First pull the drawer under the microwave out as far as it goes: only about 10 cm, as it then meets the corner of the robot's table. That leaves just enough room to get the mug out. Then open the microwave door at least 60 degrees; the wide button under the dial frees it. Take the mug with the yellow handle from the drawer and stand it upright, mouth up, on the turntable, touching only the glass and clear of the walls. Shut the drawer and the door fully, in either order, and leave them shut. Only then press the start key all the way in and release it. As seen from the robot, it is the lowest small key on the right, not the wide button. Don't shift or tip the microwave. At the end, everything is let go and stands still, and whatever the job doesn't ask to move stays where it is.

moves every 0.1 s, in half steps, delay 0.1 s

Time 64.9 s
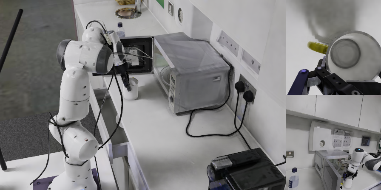C537 R486783653530595501511498401082e450670546

R503508518
R502508513
R500506510
R499506508
R499506508
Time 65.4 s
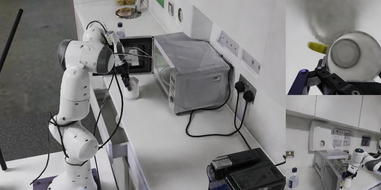C537 R487784654531595503511499401082e451670546

R499506508501500502514
R499506508501500502506
R499506508501500502506
R500506507
R501508504
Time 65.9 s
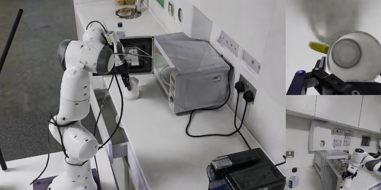C537 R487783655531595504511500401087e451670546

R500508503
R500506503
R500504503
R500504503
R500504503
R500504503
R504502502501500484500
R506502501503500466500
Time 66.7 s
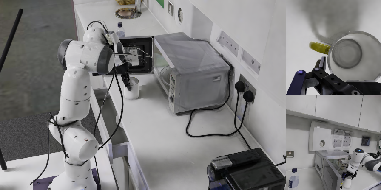C537 R487784655533594504511500401087e451671547

R504500499505500455500
R503500493504500451500
R504496485503502449500
R507494483504504446500
R512492482504504446500
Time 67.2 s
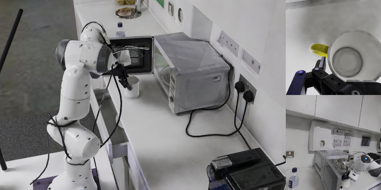C537 R489784657560579509513501401088e449672550

R513492481504504446500
R515490482504504446500
R516490481504504443500
R515490482504504443500
R515490482504504443500
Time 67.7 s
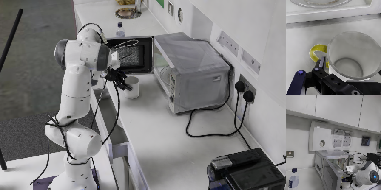C537 R490783657582556511513501401088e447674555

R515490482505504445500
R516488484505504445500
R512490486504504460500
R509492489503504476500
R509488489501504487460
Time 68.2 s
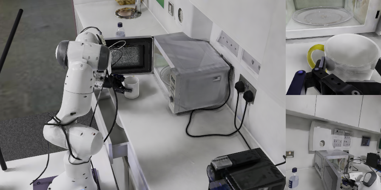C537 R491783656595528513513500401088e445680564

R510482490500506493460
R510480490500506493460
R509482489498506494460
R509482489498506494460
R509482489498506494460
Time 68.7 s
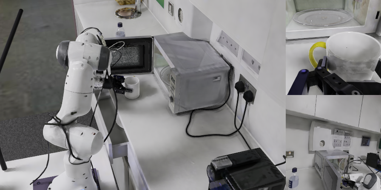C537 R491783656596527513513501401082e445681565

R509482489498506494490
R509482489498506494490
R508482490499504496490
R504484492
R508460497
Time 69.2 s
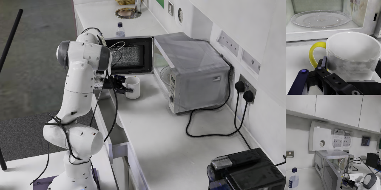C537 R492783655596525511511500401082e445680565

R513434501
R529414509499496498490
R540402516497490500490
R554410525498482501490
R565422537497474502490
